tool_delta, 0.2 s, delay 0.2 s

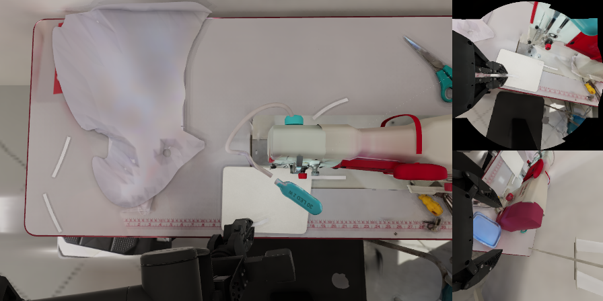R 635 646 -43, -31 59 74, 93 2 37, 108. L 23 769 -108, 29 92 27, 23 21 -95, 9. Camera 850, -3 100 7, 100 3 0

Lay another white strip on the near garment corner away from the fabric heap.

L524506507501501503491
